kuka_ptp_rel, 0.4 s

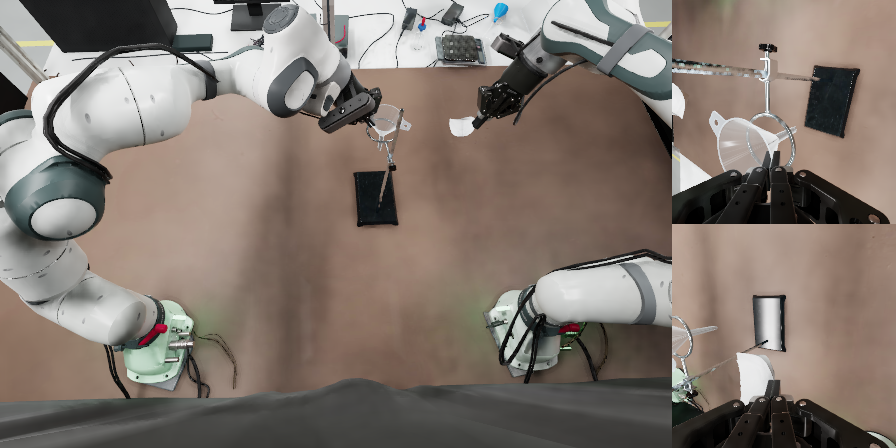R joints 11 -17 -1 -125 26 102 0, 415 -347 368, -16 41 -90, 0 -91 -42, 1. L joints -26 16 -29 -99 -10 140 125, 431 -79 361, 9 -51 -86, -14 85 -51, 3. Camera -154 22 1054, 40 -1 -91, -3 -100 0

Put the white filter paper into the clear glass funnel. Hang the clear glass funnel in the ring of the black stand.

R: GRIP(0.0)
L: PTP_REL {A1 -0.02, A2 0.63, A3 -0.07, A4 -1.18, A5 0.05, A6 1.73, A7 0.28}
L: GRIP(0.0)
